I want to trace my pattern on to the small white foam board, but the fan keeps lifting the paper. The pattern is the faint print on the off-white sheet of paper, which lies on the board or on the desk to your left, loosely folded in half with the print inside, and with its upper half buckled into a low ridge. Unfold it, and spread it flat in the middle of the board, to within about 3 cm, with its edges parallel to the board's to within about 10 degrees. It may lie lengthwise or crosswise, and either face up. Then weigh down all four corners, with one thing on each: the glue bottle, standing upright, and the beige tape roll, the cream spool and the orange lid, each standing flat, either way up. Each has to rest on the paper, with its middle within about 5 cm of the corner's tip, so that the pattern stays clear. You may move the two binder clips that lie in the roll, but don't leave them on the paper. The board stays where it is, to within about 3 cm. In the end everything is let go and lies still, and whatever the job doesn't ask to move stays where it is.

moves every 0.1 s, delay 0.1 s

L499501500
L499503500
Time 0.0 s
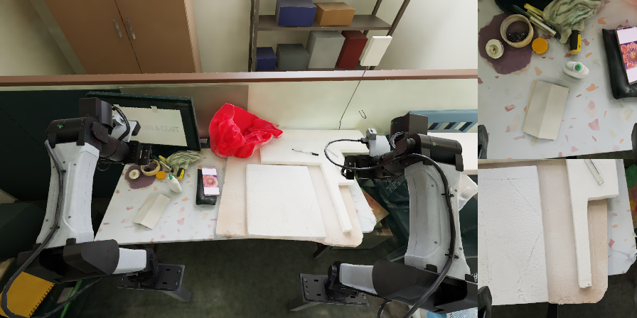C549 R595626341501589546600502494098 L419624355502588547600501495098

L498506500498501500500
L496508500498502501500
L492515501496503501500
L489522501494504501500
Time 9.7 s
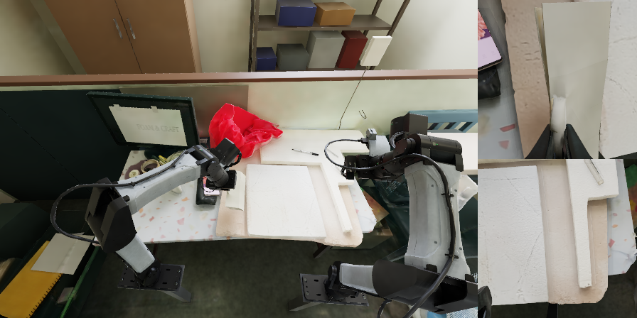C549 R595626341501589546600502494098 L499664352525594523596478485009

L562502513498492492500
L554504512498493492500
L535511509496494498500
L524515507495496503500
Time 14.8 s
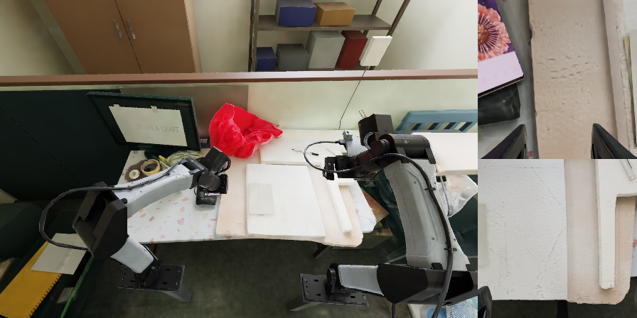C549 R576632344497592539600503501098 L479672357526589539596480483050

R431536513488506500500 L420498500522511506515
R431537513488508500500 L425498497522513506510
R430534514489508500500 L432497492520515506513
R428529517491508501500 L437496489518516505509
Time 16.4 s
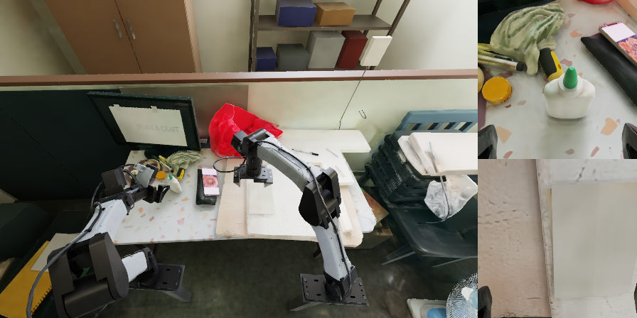C549 R515671358500600501600500497098 L423671363533559573591501458086

R497505497 L506507495
R497505497 L506506496
R497505497 L506505496
R497505497 L506505496
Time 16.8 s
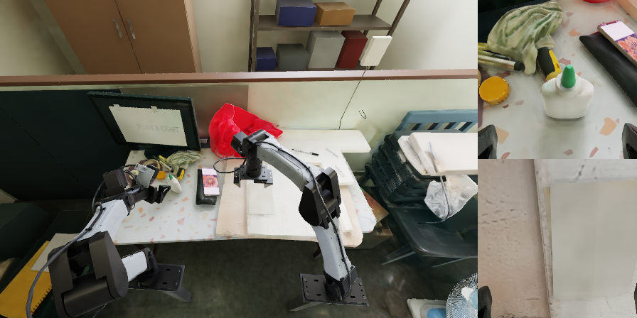C549 R515671358500600501600500497098 L423672362533560573591501458086

R497505497 L505504497
R498505497 L503500498
R499504498 L502498499
R500503499 L501498500
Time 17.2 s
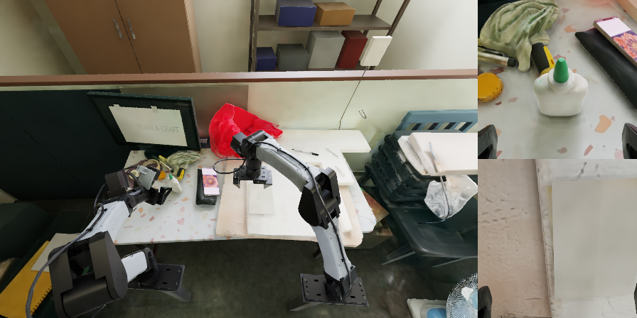C549 R514672357500600500600500497098 L424673362534560573591499458086

hold
hold
hold
hold
R499501500500500500486
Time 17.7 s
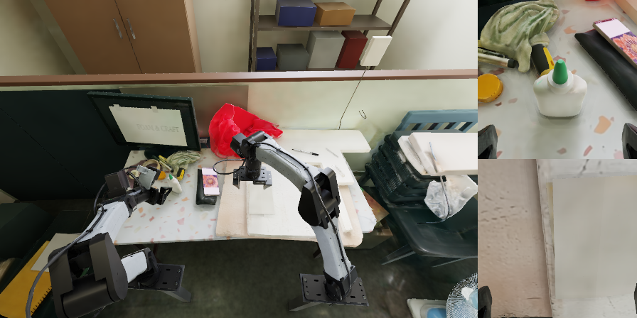C549 R514672357500600500600500497098 L424673362534560573591499458086

R499502500500500500486
R498506499500500500460
R498509498500500499460
R498513496499499499460
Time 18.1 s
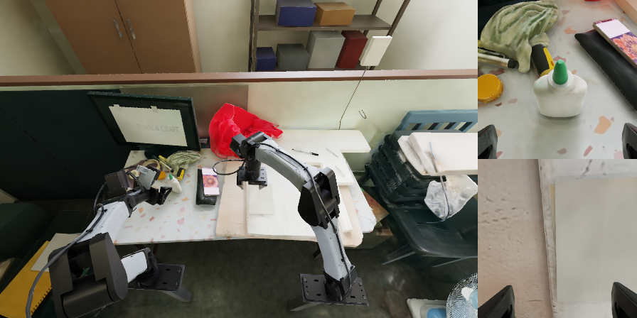C549 R513674357500600500600500497049 L424673362534560573591499458086

R497515496500499499472
R498520496500499499485
R498522496
R500518496
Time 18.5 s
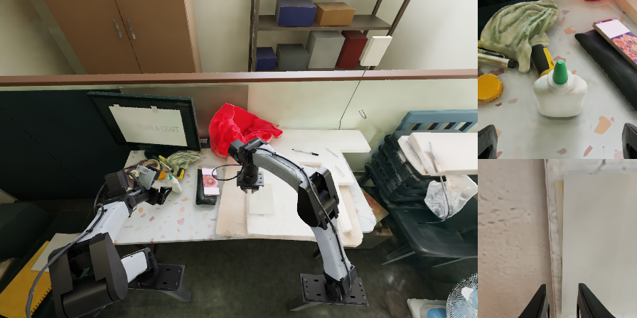C549 R512681356500600500600500498021 L424673362534560573591499458086

R501514498
R501511499
R501509500
R501508500
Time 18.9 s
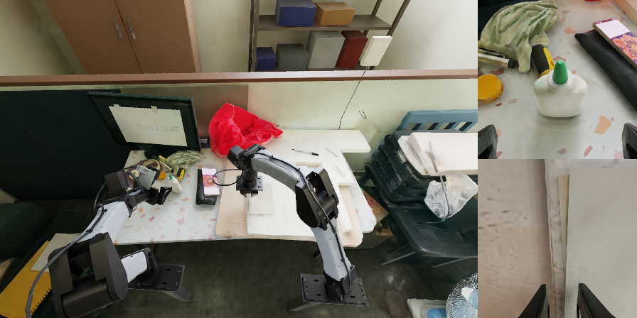C549 R512686355500600499600500498021 L424673362534560573591499458086

R501508500
R501505500
R501503500
hold
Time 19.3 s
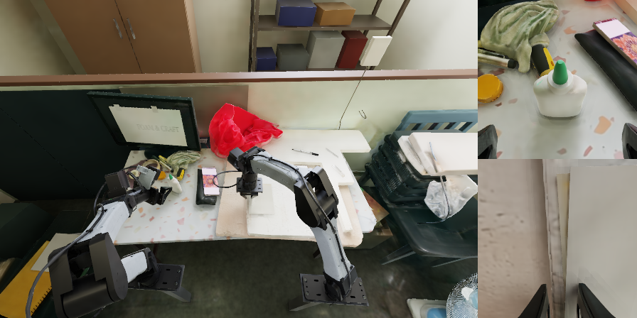C549 R512688355500600499600500498021 L424673362534560573591499458086

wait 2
R501499501
R501498501
R502496501
R504494501
R504495501
R505497501
R505496501
R504496501
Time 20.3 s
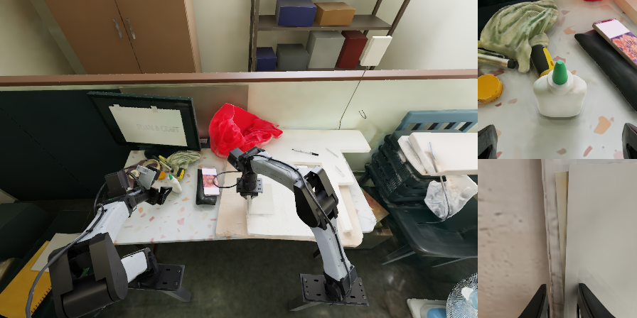C549 R512689354501600498600499498021 L424673362534559573591499458086

R503494503
R503494503
R503494503
R503494503
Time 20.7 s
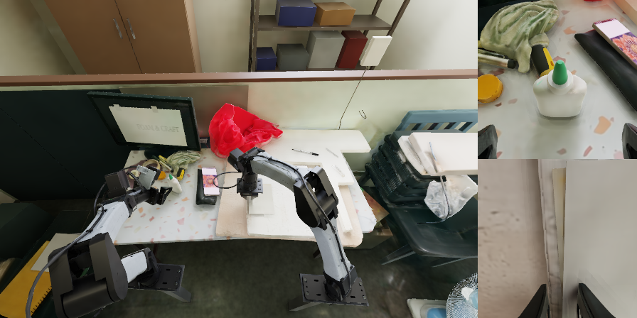C549 R512689354501600499600499498021 L424673362534559573591499458086

R503494502
R502494502
R501494501
R501494501
R501494501
R500495501
R500495501
R500497501
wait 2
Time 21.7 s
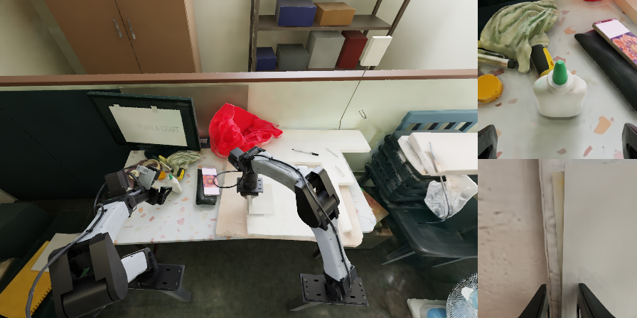C549 R512688354501600500600499498021 L424673362534559573591499458086

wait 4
R501499500
R502498500
R502498500
R502499500
R502501500
R502502500
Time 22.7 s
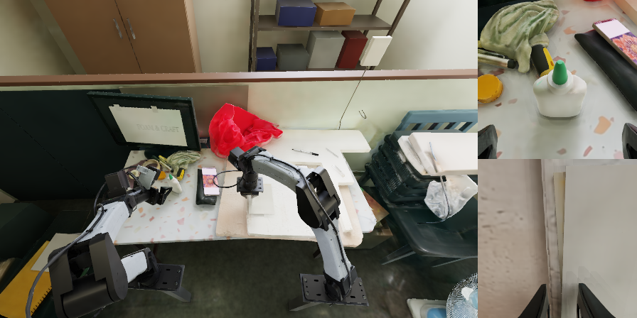C549 R512687354500600500600500499021 L424673362534559573591499458086

R502501500
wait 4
R500501500
hold
hold
hold
R500501500500500500485
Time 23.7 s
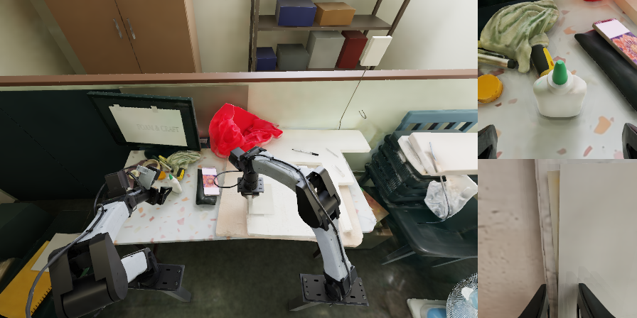C549 R513687354501600500600499498021 L424673362534559573591499458086

R500501500500500500485
R500501500500500500495
hold
hold
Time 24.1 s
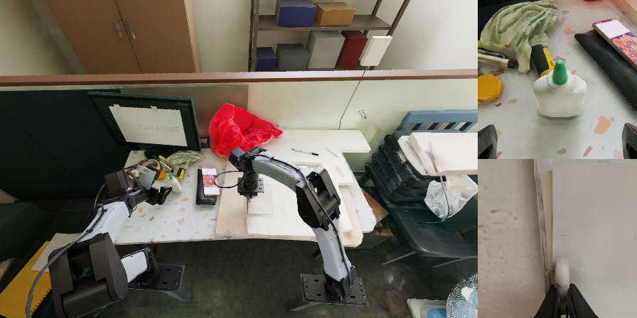C549 R513687354501600500600499498008 L424673362534559573591499458086

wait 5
R500499500
R501498500
R502494501
R503491501
R505484501
R506478502
R510468505
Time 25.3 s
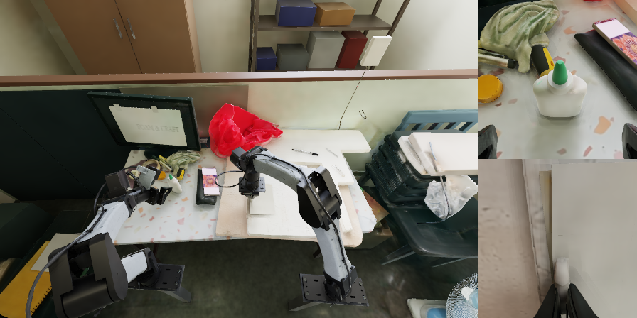C549 R516686353503600498600497498008 L424673362534559573591499458086

R514459508502499503500
R515459510503499504500
R515463510504499504500
R510474507503498503500
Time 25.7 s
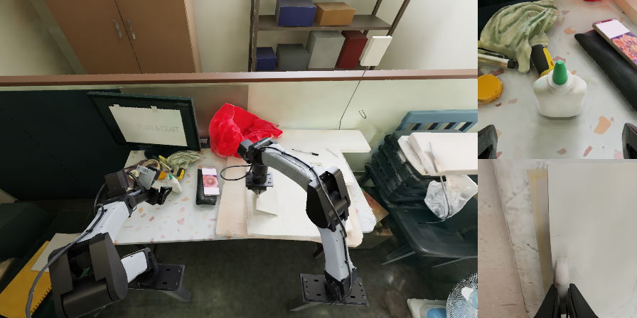C549 R523675354502600498600498497008 L424673362534559573591499458086

R506482505502498502500
R500488504502498502500
R497490504
R496490504
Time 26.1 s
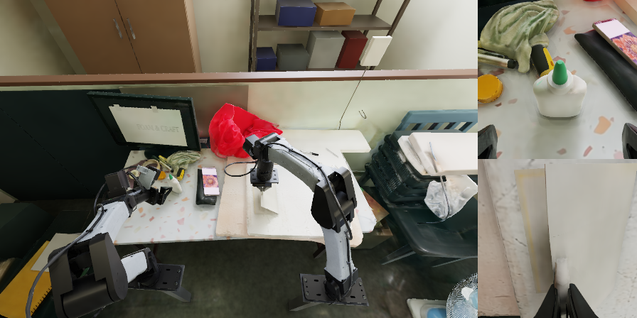C549 R525673355502600498600498498008 L424673362534559573591499458086

R496490504
R496490504
R496490504
R497493503
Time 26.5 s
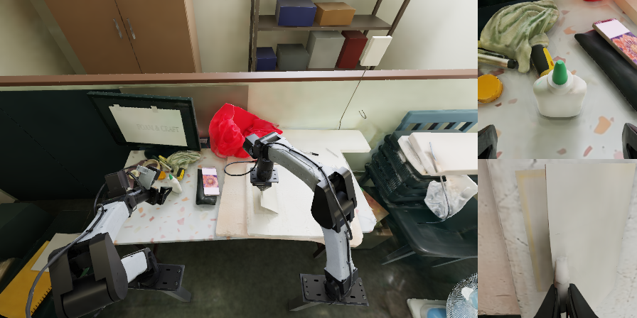C549 R525672355501600499600499499008 L424673362534559573591499458086

R498496501
R499498500
hold
hold
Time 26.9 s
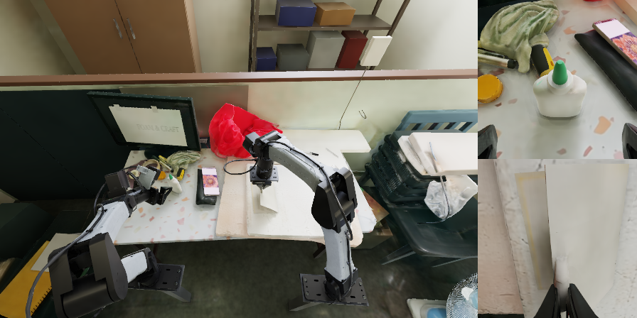C549 R524671356500600500600500499008 L424673362534559573591499458086

hold
R500499500
R502498500
R505497500
R508496501
R514493501
R519492501
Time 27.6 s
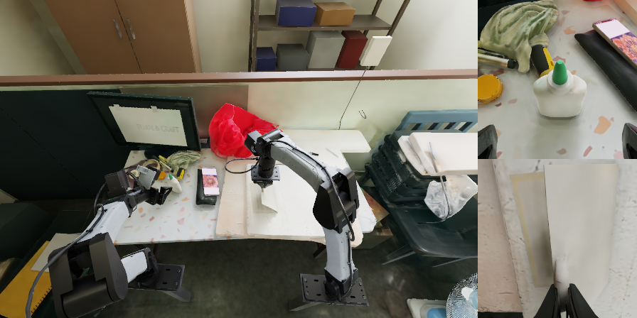C549 R527668356500600501600500499008 L424673362534559573591499458086

R530491501
R538491502
R546499500497499499500
R548507498496498498500
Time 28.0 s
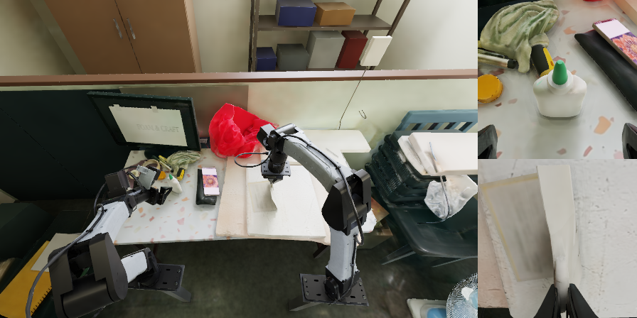C549 R538662358499600504600502497008 L424673362534559573591499458086

R546517497495497498500
R543522497496496498500
R541527498497496499500
R541531497497496499500
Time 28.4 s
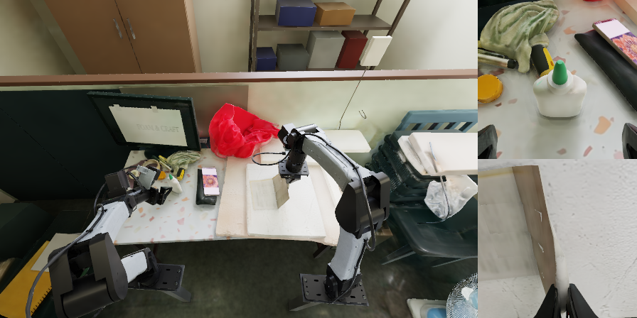C549 R553666359500600502600501496008 L424673362534559573591499458086

R538533497496496499500
R535535496496496499500
R528534495496496499500
R524533493496497499500
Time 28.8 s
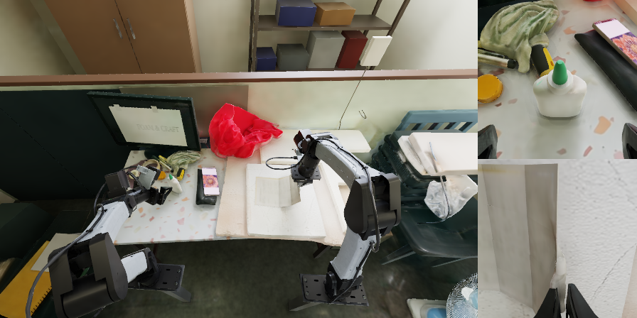C549 R566674360500600502600500497008 L424673362534559573591499458086

R519532492496497500500
R517532492496498500500
R513527491496498500500
R509523491496498500500
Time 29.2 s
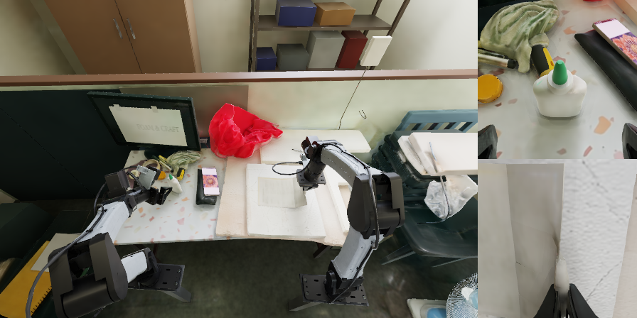C549 R572681360500600503600500498008 L424673362534559573591499458086

R505518492496498500500
R502515492496499500500
R501514492496499500500
R501514492496500499500
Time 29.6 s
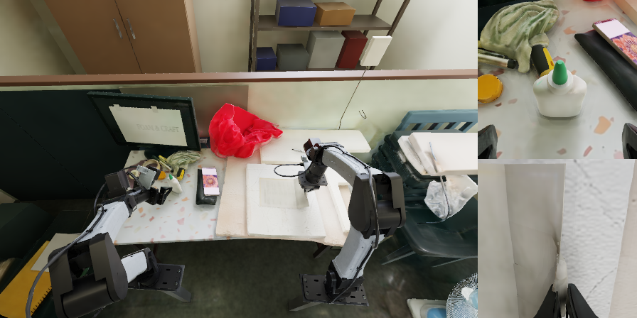C549 R573682359500600503600500500008 L424673362534559573591499458086

R501513492496500499500
R501513492496500500500
R500511493496500500500
R500508496
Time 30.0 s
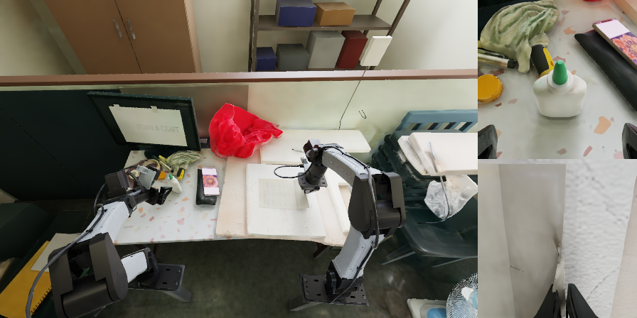C549 R573684358500600501600500500008 L424673362534559573591499458086

R500506498
R500506498
R500506498
R500504499
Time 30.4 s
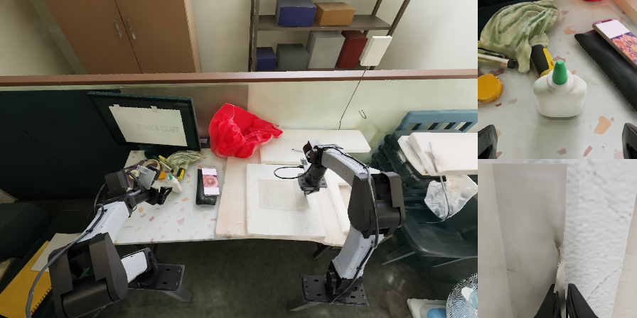C549 R573685357500600500600500500008 L424673362534559573591499458086

R500502500
hold
hold
hold
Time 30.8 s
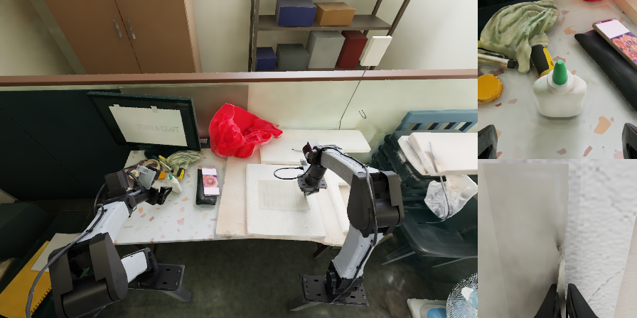C549 R573686357500600499600500500008 L424673362534559573591499458086

hold
R500500500501500500514
R500499500501500500514
R500499500500500500509
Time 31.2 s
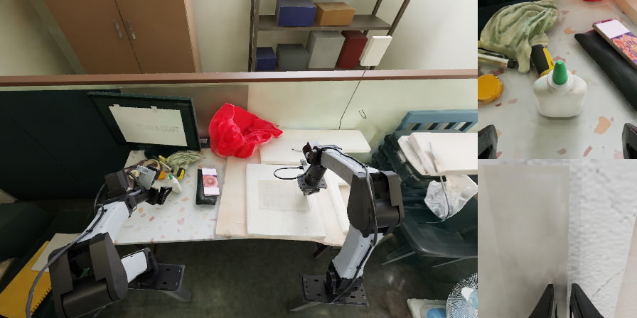C549 R573686358500600499600500500020 L424673362534559573591499458086

hold
hold
hold
hold
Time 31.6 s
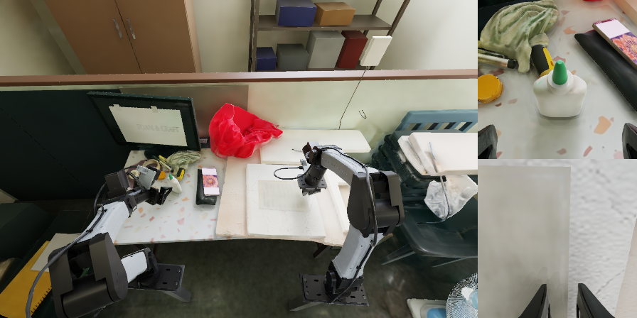C549 R573686358500600499600500500021 L424673362534559573591499458086

hold
R500498500
R500497501
R500493501
